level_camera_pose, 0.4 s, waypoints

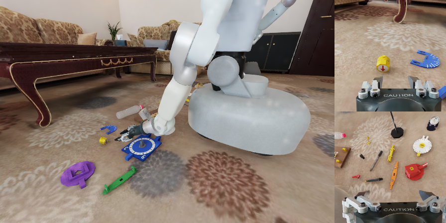R 531 114 1286, -59 80 2, 41 28 87, 101. L -267 434 640, -86 44 25, 24 -9 97, 55. Camera 474, 0 41 91, 100 0 0
R633528571441580502541528587101 L433608410414544525524491597055

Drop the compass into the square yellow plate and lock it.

L431612403412541522524500597054
